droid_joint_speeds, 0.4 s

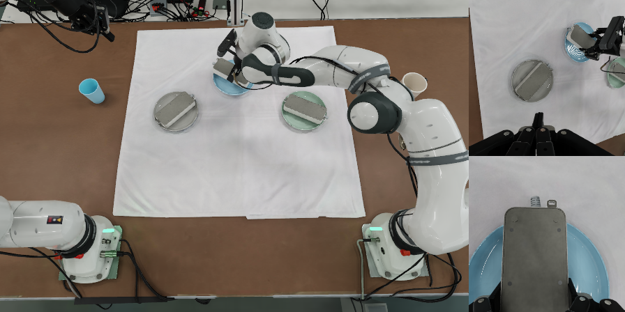R joints 22 68 28 -55 -26 134 -13, 660 19 42, 16 27 -95, 86 -51 0, 71. L joints 0 -5 -5 -109 -26 102 2, 527 381 401, -2 -42 -91, -2 -91 42, 0. Camera -95 18 1033, 36 1 -93, -1 -100 -1

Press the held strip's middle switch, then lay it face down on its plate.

[-0.09, -0.17, 0.10, -0.09, 0.07, -0.09, 0.03, 0.65, -0.05, 0.08, -0.01, -0.16, -0.41, 0.20, 0.19, 1.00]
